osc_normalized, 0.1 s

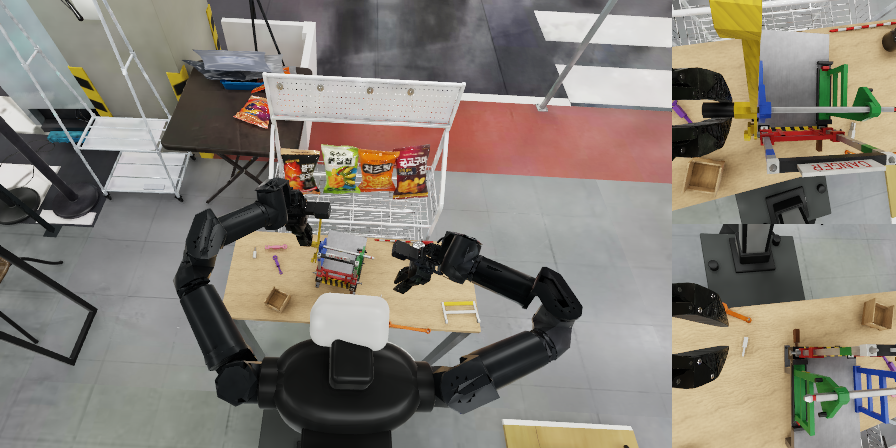R 370 -190 193, -2 39 -92, 98 -19 -10, 24. L 514 120 223, -10 -25 -96, -98 21 4, 18. Camera -125 42 1408, 52 -1 -85, 2 -100 3

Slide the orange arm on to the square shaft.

[-0.050, -0.030, -0.067, -0.073, -0.008, 0.023, 0.48, 0.000, 0.000, 0.000, 0.000, 0.000, 0.000, 1.00]
